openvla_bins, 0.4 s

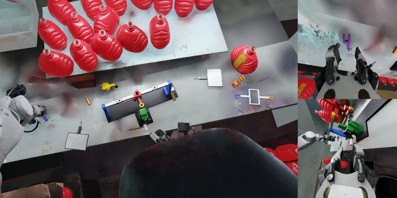R 21 143 968, -72 -53 44, 46 10 88, 28. L -469 64 1021, -11 9 99, 89 -44 14, 43. Camera 1042, 0 -32 -95

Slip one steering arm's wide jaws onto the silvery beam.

128 128 128 128 128 128 61 124 127 130 130 124 132 93
